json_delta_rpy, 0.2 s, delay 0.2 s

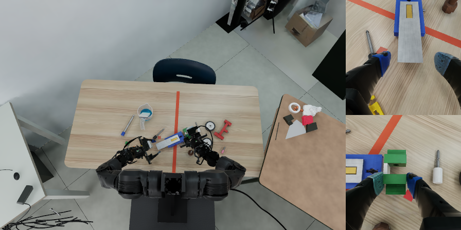R 300 -85 63, 63 31 -71, 43 -90 -1, 30. L 226 104 55, 37 -79 -49, -91 -42 1, 62. Camera -41 -6 1324, 35 1 -94, 2 -100 -1

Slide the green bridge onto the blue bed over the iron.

{"right": {"grip": 0.00}, "left": {"position": {"x": 2.8, "y": -4.6, "z": -3.3}, "rotation": {"roll": 0.2, "pitch": -0.3, "yaw": -0.1}}}
